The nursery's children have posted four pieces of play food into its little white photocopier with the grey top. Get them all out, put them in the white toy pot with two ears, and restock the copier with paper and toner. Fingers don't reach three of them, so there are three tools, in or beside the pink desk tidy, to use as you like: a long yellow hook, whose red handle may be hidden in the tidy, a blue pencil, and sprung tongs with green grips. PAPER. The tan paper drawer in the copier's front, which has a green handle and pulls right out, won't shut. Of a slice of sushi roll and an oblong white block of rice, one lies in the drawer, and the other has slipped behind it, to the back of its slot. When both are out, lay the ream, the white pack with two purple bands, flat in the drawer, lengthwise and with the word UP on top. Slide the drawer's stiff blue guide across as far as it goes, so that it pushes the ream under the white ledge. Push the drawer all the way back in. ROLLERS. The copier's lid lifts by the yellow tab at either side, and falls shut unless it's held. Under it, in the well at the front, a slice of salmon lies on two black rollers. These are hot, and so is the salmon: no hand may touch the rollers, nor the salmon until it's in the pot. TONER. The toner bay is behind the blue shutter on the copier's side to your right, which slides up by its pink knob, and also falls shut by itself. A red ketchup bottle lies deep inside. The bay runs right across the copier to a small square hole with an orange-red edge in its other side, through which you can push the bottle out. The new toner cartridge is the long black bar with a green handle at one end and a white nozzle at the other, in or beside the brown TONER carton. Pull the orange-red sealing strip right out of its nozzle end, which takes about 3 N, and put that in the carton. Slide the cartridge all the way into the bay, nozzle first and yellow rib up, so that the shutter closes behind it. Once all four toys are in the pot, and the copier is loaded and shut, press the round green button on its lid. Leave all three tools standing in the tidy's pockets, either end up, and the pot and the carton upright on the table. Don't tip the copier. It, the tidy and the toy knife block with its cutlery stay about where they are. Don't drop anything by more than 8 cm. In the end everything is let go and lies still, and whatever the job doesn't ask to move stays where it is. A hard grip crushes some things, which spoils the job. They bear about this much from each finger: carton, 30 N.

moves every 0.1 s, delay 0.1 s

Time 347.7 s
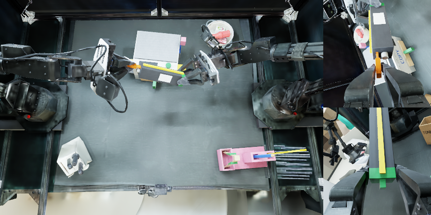C575 R506672320406507468479561577036 L477658324576559527467571437007

L500499500500500499493
L500500500500500500493
R502501499 L496498500
R505502499 L492496501
R508503499 L488494501
R509504500 L486493502
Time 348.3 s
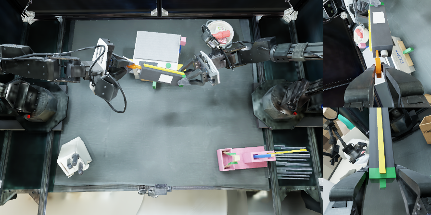C575 R507672320406507468479561576036 L476657324576559527467571437007

R510504500 L485493503
R509504500 L484493503
R509504500 L484493502
R508504500 L486494501
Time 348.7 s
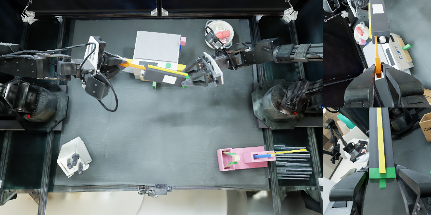C575 R510673319406507467478561576036 L471655324576559527467571437007

R506504501 L489496501
R504503501 L493497501
R502502501 L494499500
R501501502 L494499500
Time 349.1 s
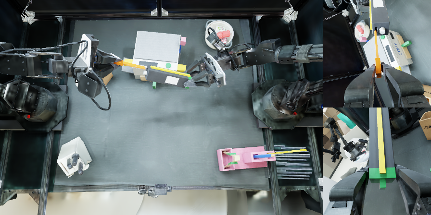C575 R511674319406507467478561576036 L467654324576559527468571437007

R501501502 L494498501
R501501502 L494498501
R501501502 L493498501
L494498501
